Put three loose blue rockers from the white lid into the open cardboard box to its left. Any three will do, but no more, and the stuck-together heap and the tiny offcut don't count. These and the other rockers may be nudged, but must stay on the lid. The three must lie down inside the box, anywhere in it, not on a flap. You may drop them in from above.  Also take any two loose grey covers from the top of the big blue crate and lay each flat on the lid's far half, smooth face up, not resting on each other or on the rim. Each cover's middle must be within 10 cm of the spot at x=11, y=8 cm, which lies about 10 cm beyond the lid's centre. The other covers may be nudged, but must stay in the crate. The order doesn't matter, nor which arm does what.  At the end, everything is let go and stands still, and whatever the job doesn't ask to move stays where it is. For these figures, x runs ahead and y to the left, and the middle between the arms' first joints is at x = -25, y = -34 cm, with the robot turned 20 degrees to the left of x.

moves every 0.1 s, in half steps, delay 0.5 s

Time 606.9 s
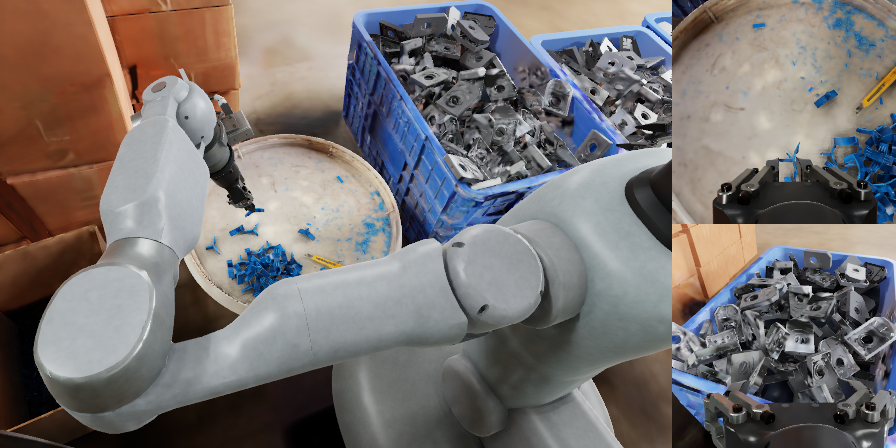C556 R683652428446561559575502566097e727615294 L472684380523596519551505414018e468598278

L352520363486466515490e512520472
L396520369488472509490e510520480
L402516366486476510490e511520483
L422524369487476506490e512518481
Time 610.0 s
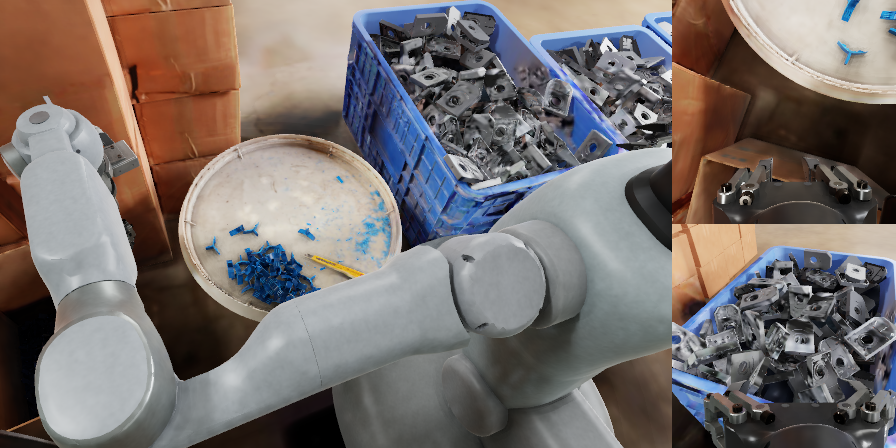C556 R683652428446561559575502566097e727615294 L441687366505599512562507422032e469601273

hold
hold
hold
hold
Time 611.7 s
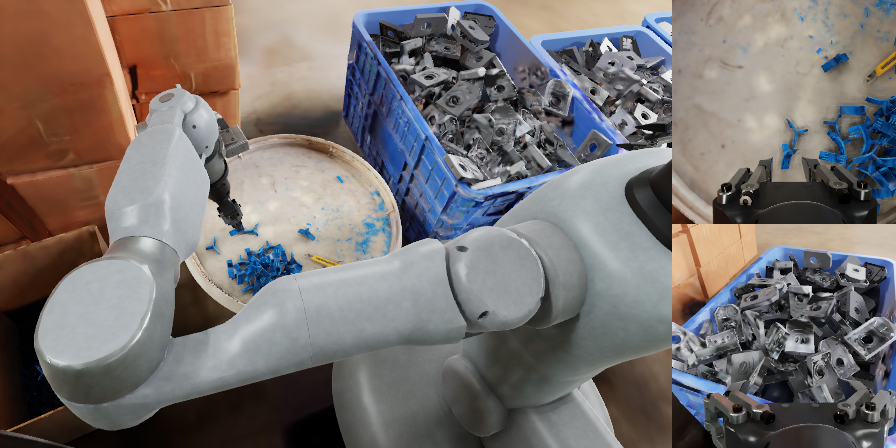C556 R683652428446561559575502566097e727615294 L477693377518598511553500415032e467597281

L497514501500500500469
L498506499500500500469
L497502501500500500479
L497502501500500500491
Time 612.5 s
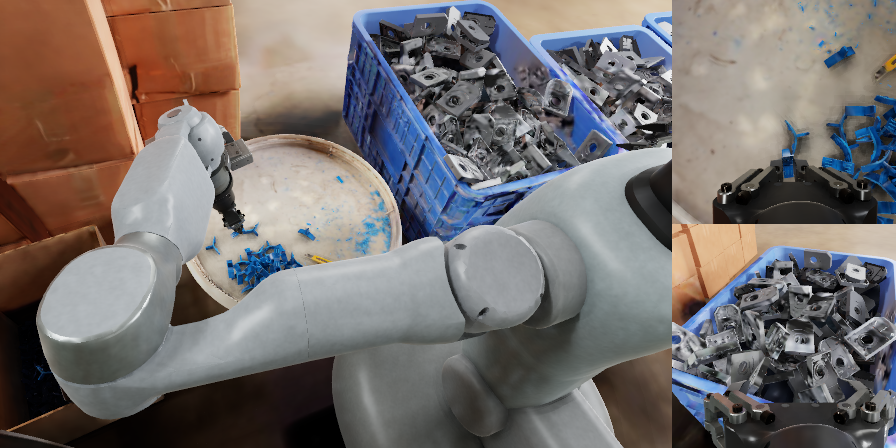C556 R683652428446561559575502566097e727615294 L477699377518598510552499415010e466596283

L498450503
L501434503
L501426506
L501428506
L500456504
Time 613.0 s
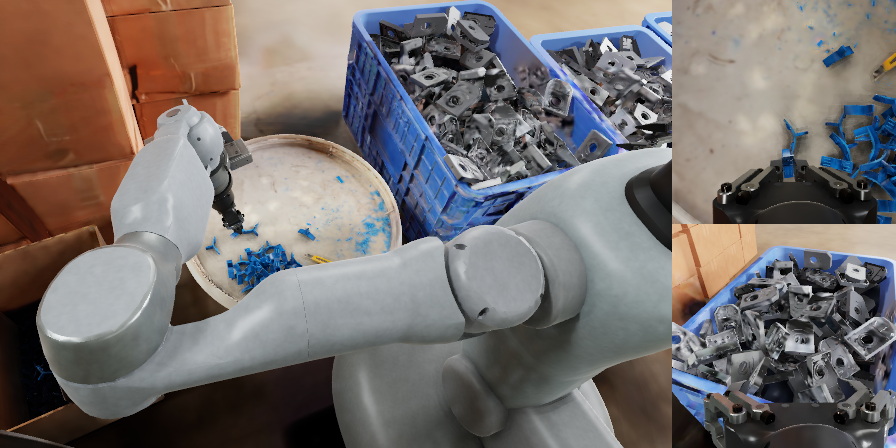C556 R683652428446561559575502566097e727615294 L477697377518598510552499415010e466597283

L500484504
hold
hold
hold
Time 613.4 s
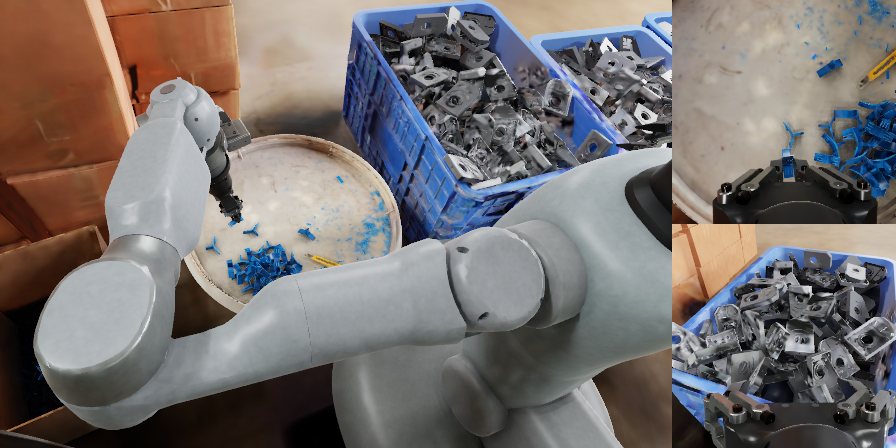C556 R683652428446561559575502566097e727615294 L477684376518598510552499415010e467597280

L476504497500496504491e501502494
L408516485500484512491e504506486
L322530457498472522491e509510475
L251542411493460531491e512512465
L225542362486454534491e513510464
L231534316482454533491e514508462
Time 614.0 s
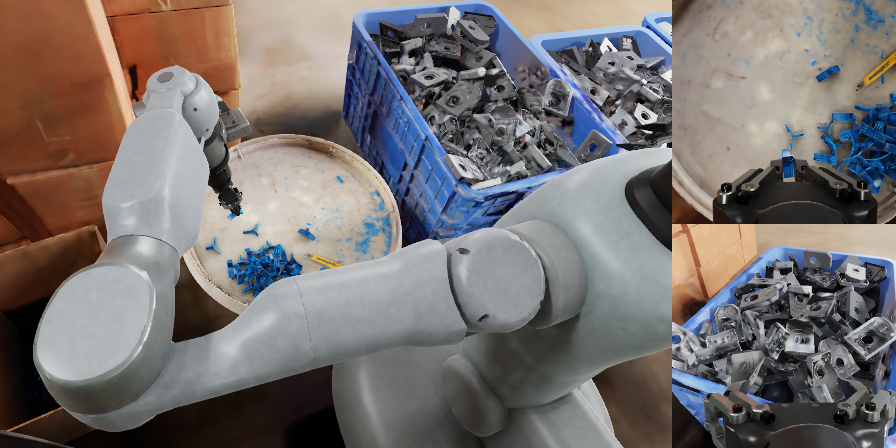C556 R683652428446561559575502566097e727615294 L476683377517598510552500415010e467598279

L268522294478458531491e515508465
L326510307478466524491e512506472
L399504371485478512491e508502484
L459502444495490504491e503500495
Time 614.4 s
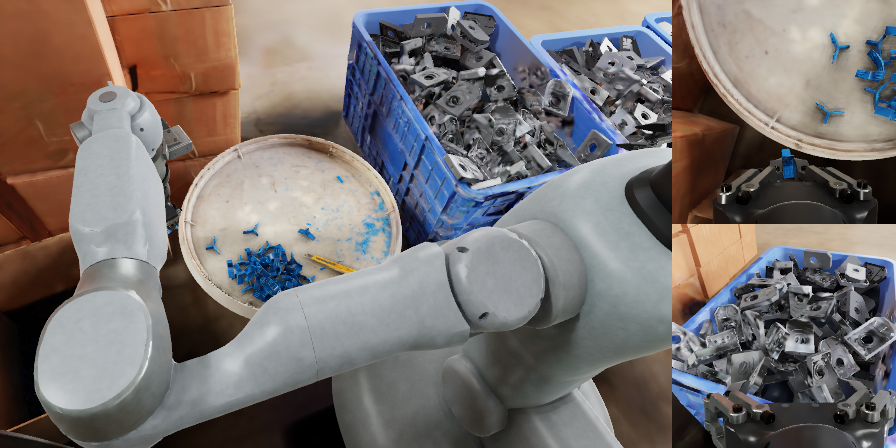C556 R683652428446561559575502566097e727615294 L432690361495600507570509429010e469599273

L490500486
hold
hold
hold
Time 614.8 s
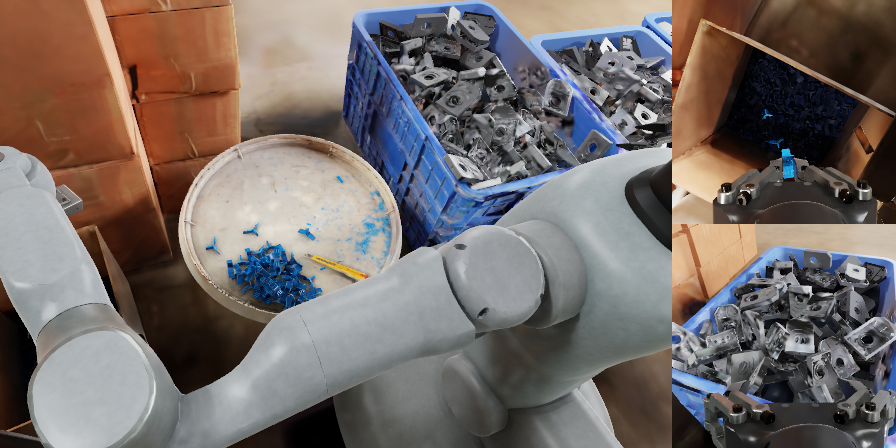C556 R683652428446561559575502566097e727615294 L396692326478597490582513445010e471600268

hold
L498500499500500500536
L498500499500500500536
L498500499500500500530
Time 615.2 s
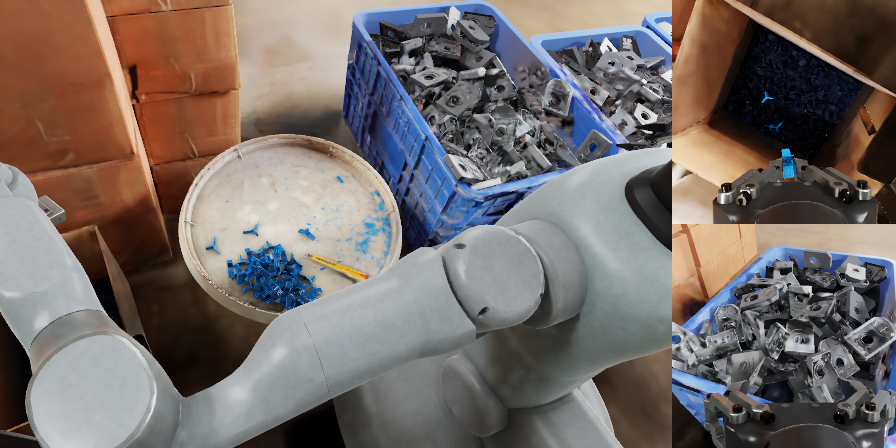C556 R683652428446561559575502566097e727615294 L395692324478597490583513445010e472600267

L500500500500500500511
hold
hold
hold
hold
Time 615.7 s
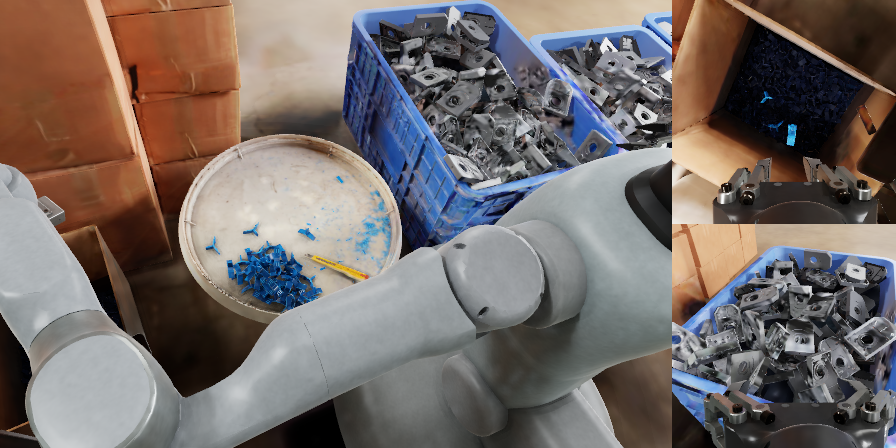C556 R683652428446561559575502566097e727615294 L395692324478597490583513445044e472600267

hold
hold
hold
hold
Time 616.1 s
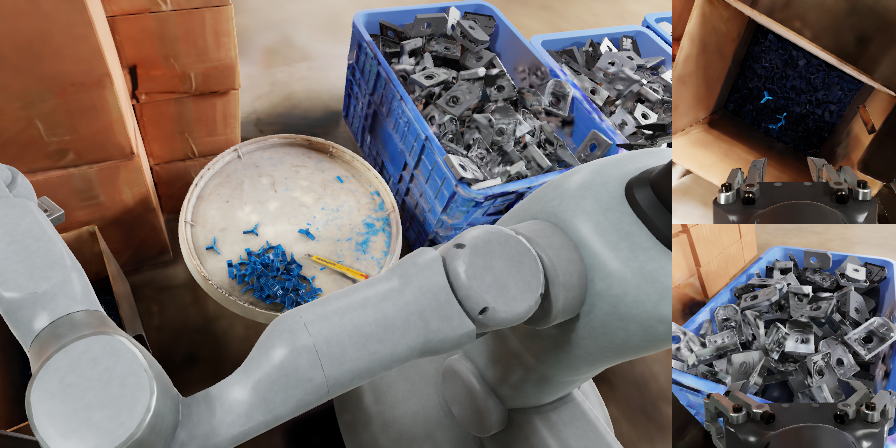C556 R683652428446561559575502566097e727615294 L395692324478597490583513445045e472600267

R498500503501498498500e502498504
R490500513508490491500e509496515
R478500524516480482500e519490531
R464500532520468475500e527486547
R446500537526458469500e534482563
R430502537531448465500e537478577
R415508530532440463500e536476586
R405514521533432462500e533474598
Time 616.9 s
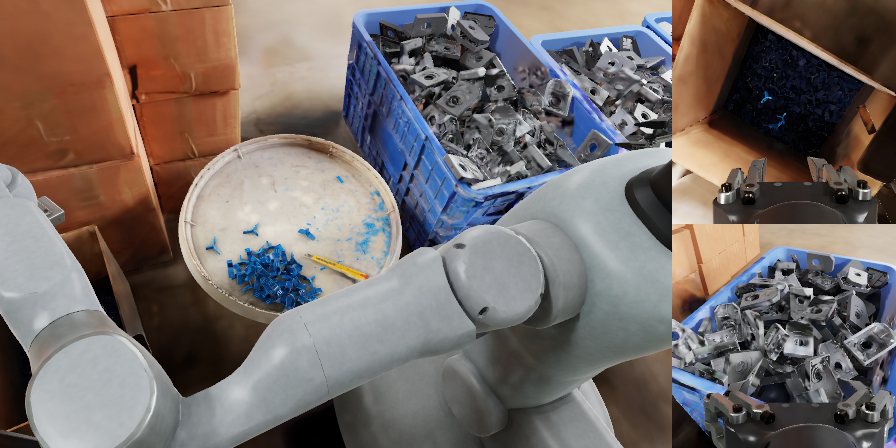C556 R682651430447561559570493571097e729614297 L395692324478597490583513445045e472600267

R396522508533424459500e529474605
R395530494533420459500e524474609
R399534480530418462500e516474607
R410542467527420465500e508474604
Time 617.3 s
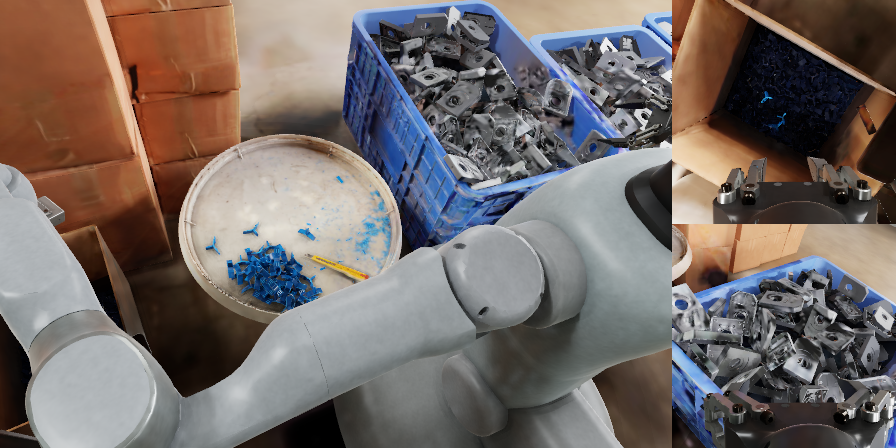C556 R669652437442562553537461585097e735610310 L395692324478597490583513445045e472600267

R424546462523422467500e501476600
R439548457519428469500e497480592
R456546461515438472500e494484581
R467538465512448477500e492486566
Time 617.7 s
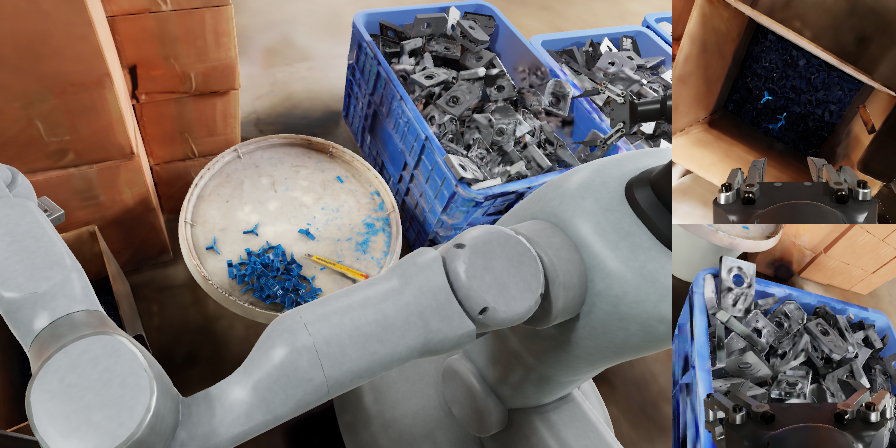C556 R650657437436569535475439575097e739606330 L395692324478597490583513445045e472600267

R479528473508460484500e493490550
R489518484504476490500e495494530
R496510495502490497500e497498512
hold
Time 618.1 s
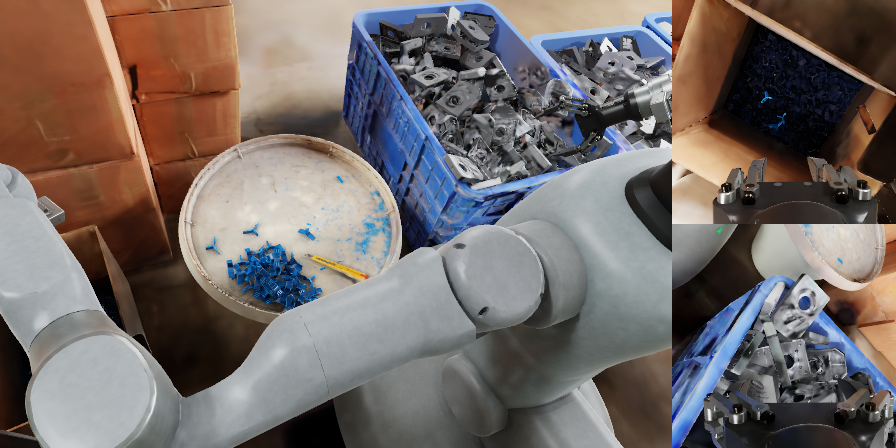C556 R638666429441579515431440541097e740602347 L395692324478597490583513445045e472600267

hold
hold
hold
hold
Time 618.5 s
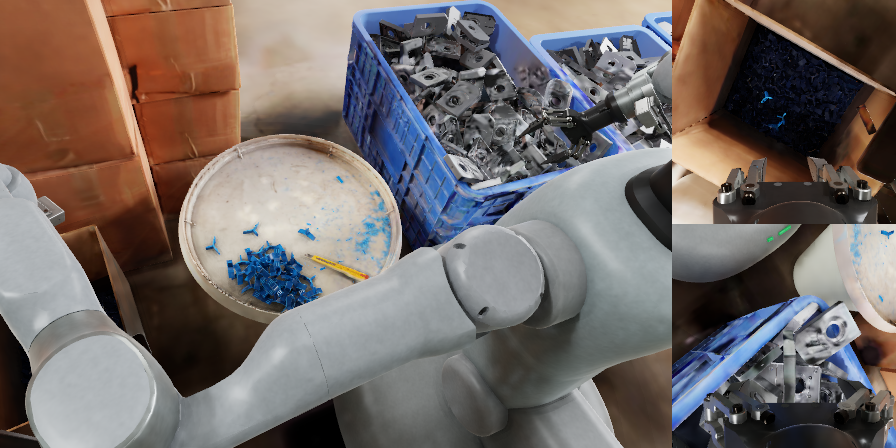C556 R635670426445583507420445524097e739600354 L395692324478597490583513445045e472600267

hold
R496510502501502498460
R491520504501502498460
R489520498498500499460
R489522498498500499472
R487524502500500500483
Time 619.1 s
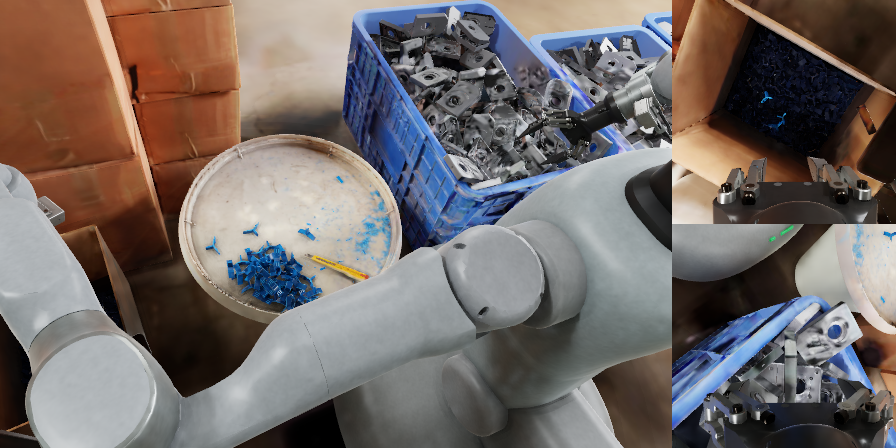C556 R635670426445583507420445524097e738600355 L395692324478597490583513445045e472600267

R491520499500500500492
R491520499
R486524500
R487520499
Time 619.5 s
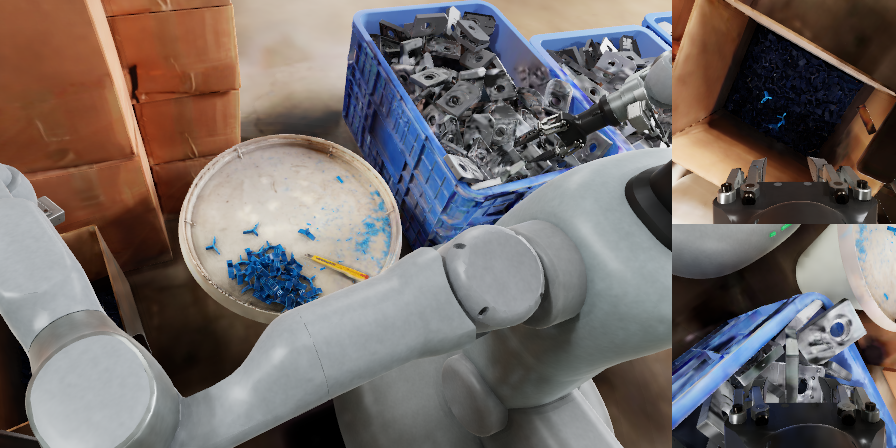C556 R634673427445583508420445524048e738600357 L395692324478597490583513445045e472600267

R489520498
R487522502
R491518499498500499460
R497508498498500499460
